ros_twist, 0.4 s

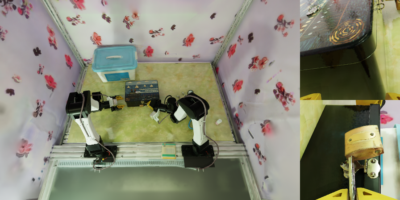R 310 4 65, 36 92 -17, 2 17 98, 4. L 336 190 47, 27 -95 -18, -93 -21 -31, 45. Camera -165 -3 950, 50 -1 -87, -1 -100 0

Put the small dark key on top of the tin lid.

right_twist: {linear: {x: 0.004, y: 0.002, z: -0.001}, angular: {x: 0.00, y: 0.00, z: 0.00}}
right_gripper: {position: 0.000}
left_twist: {linear: {x: 0.000, y: 0.000, z: 0.000}, angular: {x: 0.00, y: 0.00, z: 0.00}}
left_gripper: {position: 0.046}
